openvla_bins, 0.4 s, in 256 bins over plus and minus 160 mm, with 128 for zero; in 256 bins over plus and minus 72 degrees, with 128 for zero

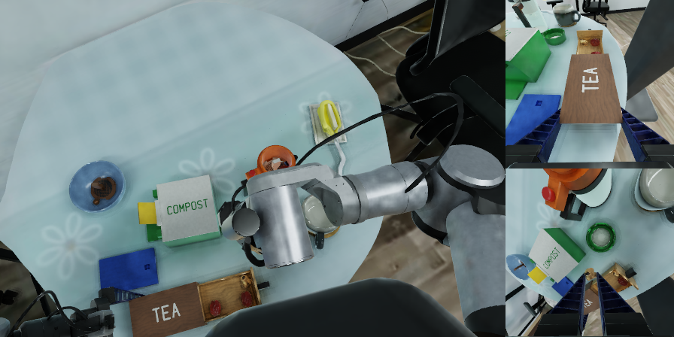R -27 135 741, -19 19 96, 81 59 4, 23. L -235 329 779, 79 2 61, 26 89 -37, 92. Camera 867, 0 -38 -92

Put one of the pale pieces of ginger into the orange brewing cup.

160 47 120 128 138 154 24 128 128 128 128 128 128 195
